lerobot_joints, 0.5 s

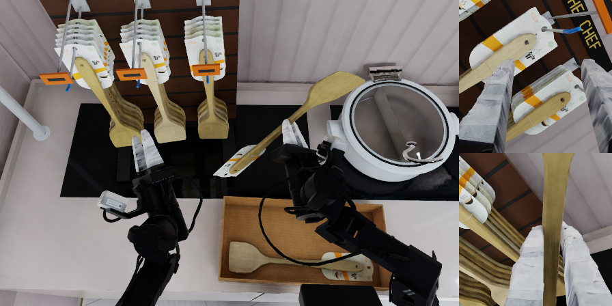R joints 57 124 -128 -7 -48 27, 430 46 413, 99 15 0, 12 -80 -59, 16. L joints -16 76 -50 -62 34 -47, 357 337 468, 85 35 39, -16 -53 83, 49. Camera 72 161 1042, 42 2 -91, 3 -100 0
{"right_j1.pos": 57.4, "right_j2.pos": 123.8, "right_j3.pos": -127.8, "right_j4.pos": -7.3, "right_j5.pos": -48.4, "right_j6.pos": 27.0, "right_grip.pos": 16, "left_j1.pos": -15.6, "left_j2.pos": 76.4, "left_j3.pos": -50.3, "left_j4.pos": -61.8, "left_j5.pos": 33.8, "left_j6.pos": -46.9, "left_grip.pos": 48}

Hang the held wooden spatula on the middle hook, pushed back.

{"right_j1.pos": 61.8, "right_j2.pos": 133.2, "right_j3.pos": -130.4, "right_j4.pos": -45.2, "right_j5.pos": -64.8, "right_j6.pos": 44.3, "right_grip.pos": 0, "left_j1.pos": -37.4, "left_j2.pos": 84.0, "left_j3.pos": -53.2, "left_j4.pos": -69.4, "left_j5.pos": 51.9, "left_j6.pos": -59.0, "left_grip.pos": 49}
